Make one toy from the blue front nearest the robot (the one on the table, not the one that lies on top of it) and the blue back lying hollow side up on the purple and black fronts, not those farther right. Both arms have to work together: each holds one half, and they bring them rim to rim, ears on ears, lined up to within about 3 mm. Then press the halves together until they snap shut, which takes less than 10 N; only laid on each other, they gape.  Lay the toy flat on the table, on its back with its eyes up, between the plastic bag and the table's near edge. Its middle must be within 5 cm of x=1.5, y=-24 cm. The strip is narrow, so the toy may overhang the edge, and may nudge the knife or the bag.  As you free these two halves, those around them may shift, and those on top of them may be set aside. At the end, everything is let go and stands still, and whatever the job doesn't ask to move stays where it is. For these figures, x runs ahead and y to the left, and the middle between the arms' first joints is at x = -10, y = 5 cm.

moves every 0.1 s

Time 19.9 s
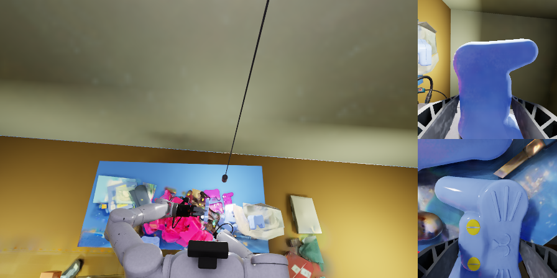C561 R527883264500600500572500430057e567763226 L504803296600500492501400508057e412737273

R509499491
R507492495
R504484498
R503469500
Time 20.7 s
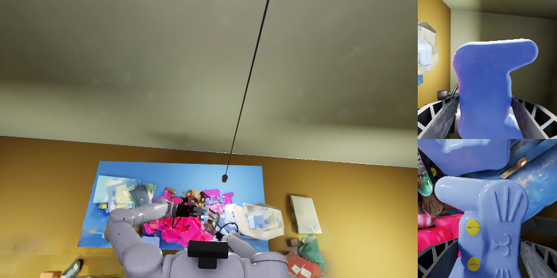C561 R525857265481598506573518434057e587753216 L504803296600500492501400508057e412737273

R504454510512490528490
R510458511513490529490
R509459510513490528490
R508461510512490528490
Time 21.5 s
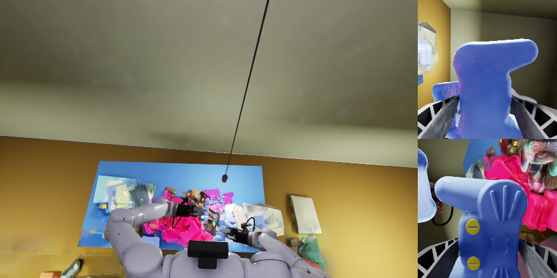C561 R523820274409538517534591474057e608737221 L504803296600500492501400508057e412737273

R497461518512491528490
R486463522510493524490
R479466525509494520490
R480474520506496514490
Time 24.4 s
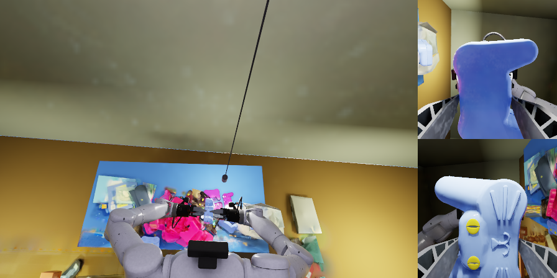C561 R506803297400499509498600491057e595750241 L503804296600501492501400508057e412737273

hold
hold
hold
L500500500500500499521
L500500500500500499521
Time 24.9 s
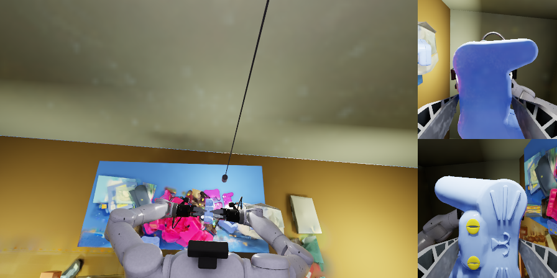C561 R506803297400499509498600491057e595750241 L504803296600499491500400508066e412737273

L500500500500500500518
L498501501
L498501502
L499500502
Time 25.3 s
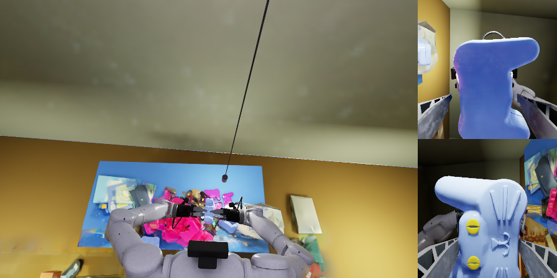C561 R506803297400499509498600491057e595750241 L504803295600500491500400509077e413737273

hold
R509500499 L493500501
R518500498 L486500501
R532510490506493493490 L472502503
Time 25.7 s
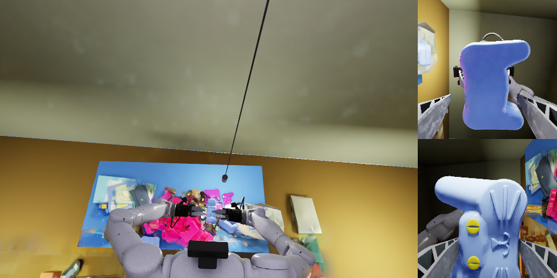C561 R509802297400498509497600491057e596749241 L501803296600499492500400508077e412737273

R541519482512486486490 L463502503
R547524481518482481490 L467503503
R547527478521479478490 L476503502
R546528477522478477490 L489502501
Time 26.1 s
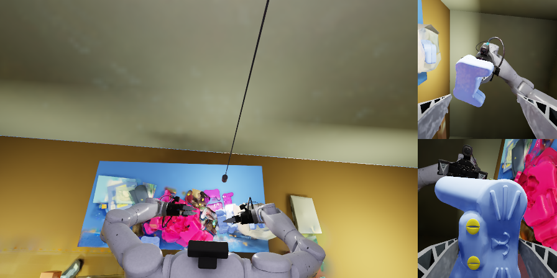C561 R528814286406528483524594522057e605740246 L489803297600499492500400508077e409735272

R545526476522477478490 L495502500
R545526475521477478490 Le498502495
R545526475521477478490 Le498503494
R545526475522477478490
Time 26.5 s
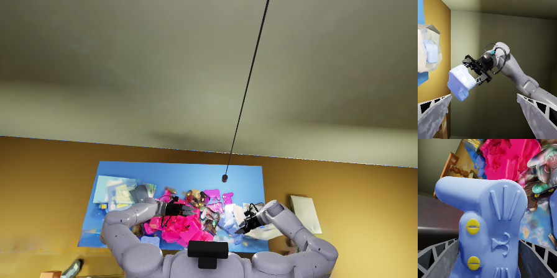C561 R546826276430564469538570560057e612730245 L489803297600500491500400508077e409735271

R544526474522477478490
R544525472521477478490
R543525470520477479490
R541531471519478479490
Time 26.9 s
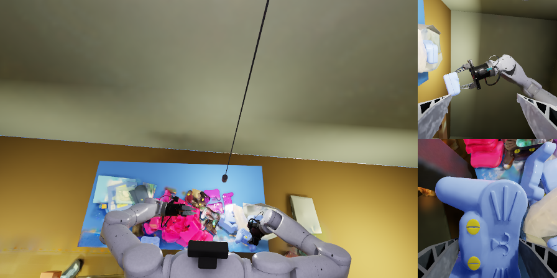C561 R565838267465591477530534589057e617722240 L489803297600500492500400508077e409735271

R538537472519479480490
R528546476515482484490
R521553479511486487490
R511557487508489490490
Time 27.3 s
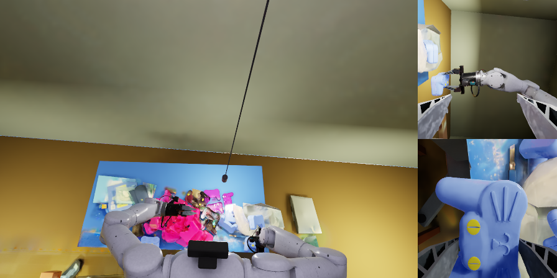C561 R577857261491599494511507599057e615727238 L489803297600500492500400508077e409736271

R505558489506491492490
R501549494505494495490
R499541493503495496490
R499528496502497498490
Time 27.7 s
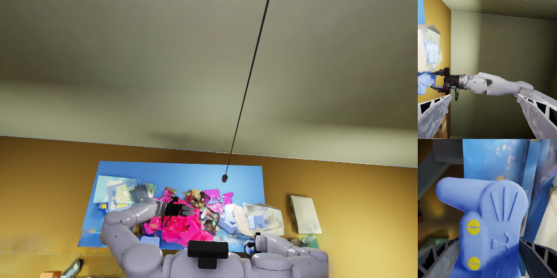C561 R580874259500600500503500600057e607739239 L489803297600500492500400508077e409736271

R496518497
R498509498
R498504498 Le499503495
R498501498 Le499503495
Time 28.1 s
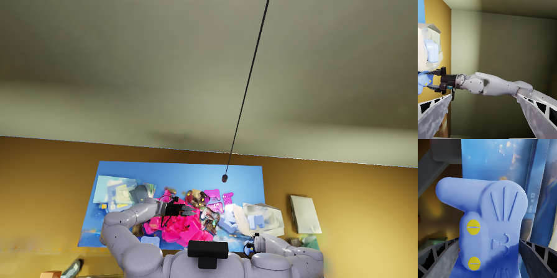C561 R579878259500600501503499600057e605742239 L489803297600500491501400508077e409736270

R499501499
hold
hold
hold
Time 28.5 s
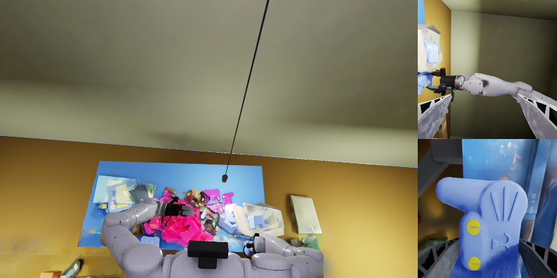C561 R579878259499600501503499600057e604742239 L489803297600500492500400508077e409736270

hold
hold
hold
R500500500500500500514
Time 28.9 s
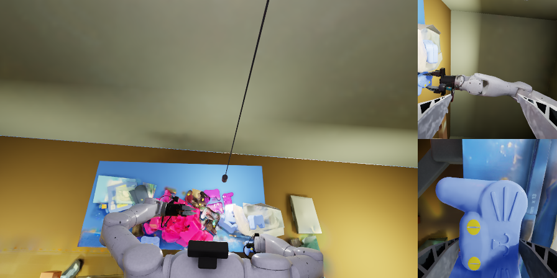C561 R579878258499600501503499600057e604742239 L489803297600500492500400508077e409736269

R500500500500500500511
R500500500500500500509
hold
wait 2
R500491500
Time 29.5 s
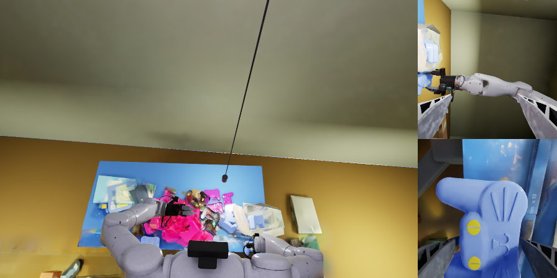C561 R579877258499600501502499600066e605741239 L489803297600500492500400508077e408736269

R500483500
R506468500
R511457502
R525448505
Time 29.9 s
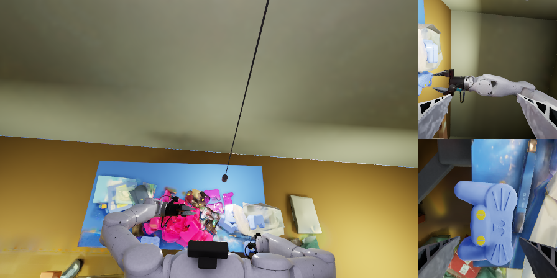C561 R580864258498600500502500600066e612731237 L489803297600500492500400508077e408736269

R536444507
R542446507
R539450507
R530463506
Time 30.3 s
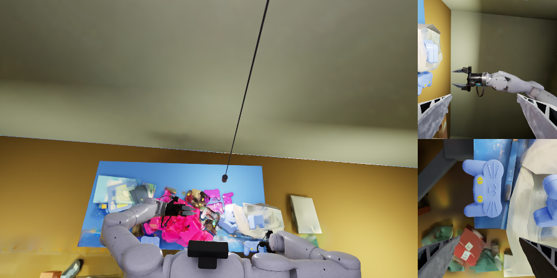C561 R591847260498600500502500600066e621714235 L489803297600500492500400508077e408736269

R522474505
R510487502
R504495502
R500499502
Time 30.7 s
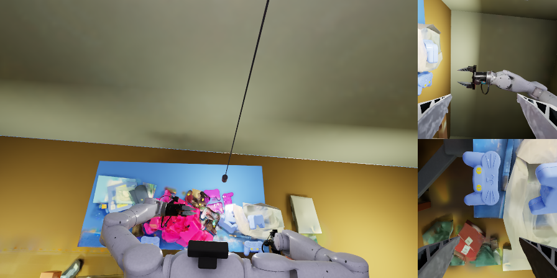C561 R597841260499600501502499600066e623707234 L489803297600500492500400508077e408736269

R500499502
R500499501
hold
hold
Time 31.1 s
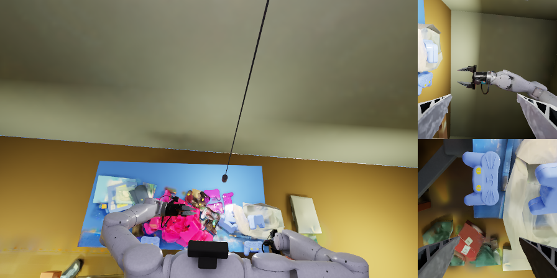C561 R597841261499600501502499600066e623707234 L489803297600500492500400508077e408736269

hold
hold
hold
hold
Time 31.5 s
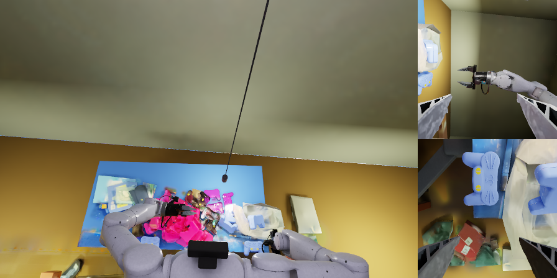C561 R597840261499600501502499600066e623707234 L489803297600500492500400508077e408736269

hold
hold
hold
hold
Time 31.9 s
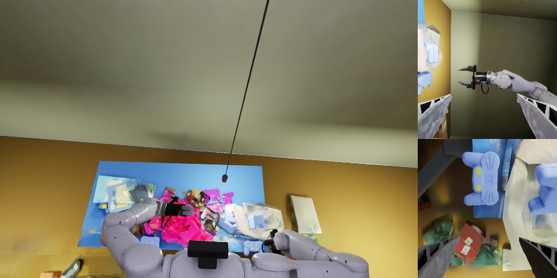C561 R597840261499600501502499600066e623707234 L489803297600500492500400508077e408736269

done
